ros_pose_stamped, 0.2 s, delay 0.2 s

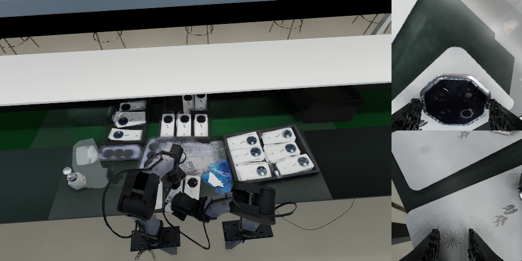R 134 117 15, 36 57 -74, 85 -52 1, 26. L 237 110 17, -4 0 -100, 62 -79 -2, 58. Camera -131 19 999, 56 -3 -82, -9 -100 -2
right_pose: {position: {x: 0.1341, y: 0.1173, z: 0.0151}, orientation: {x: -0.814, y: -0.457, z: -0.316, w: 0.171}}
right_gripper: {position: 0.0262}
left_pose: {position: {x: 0.2367, y: 0.1102, z: 0.0173}, orientation: {x: -0.945, y: -0.328, z: 0.020, w: 0.006}}
left_gripper: {position: 0.0576}

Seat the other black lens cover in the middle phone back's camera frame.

right_pose: {position: {x: 0.1247, y: 0.1060, z: 0.0425}, orientation: {x: -0.818, y: -0.463, z: -0.298, w: 0.166}}
right_gripper: {position: 0.0664}
left_pose: {position: {x: 0.2353, y: 0.1125, z: 0.0484}, orientation: {x: -0.945, y: -0.328, z: 0.022, w: 0.004}}
left_gripper: {position: 0.0940}
